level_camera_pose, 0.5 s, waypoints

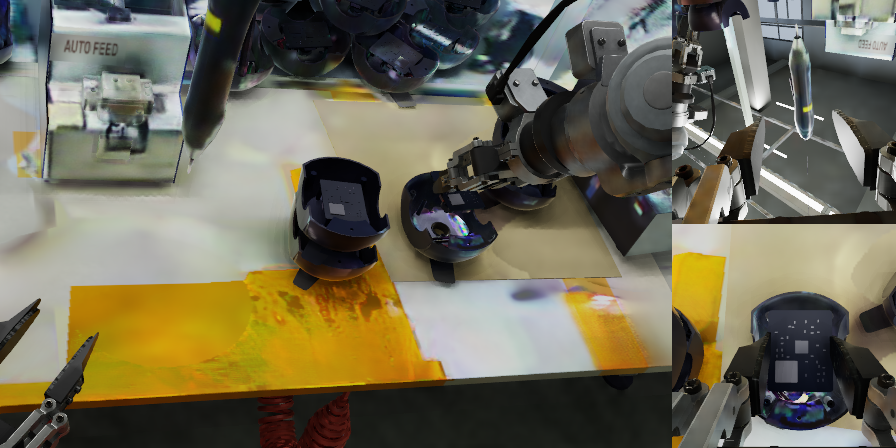R 310 669 711, -17 88 45, 94 1 35, 40. L -29 645 454, 42 -26 87, -90 0 44, 44. Camera 737, 20 71 67, 96 -27 0
R578667428483588545594501535040 L493661364542474587410500544044

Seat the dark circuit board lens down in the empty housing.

R578675427483588544594501535028 L493661364542474587410500544045
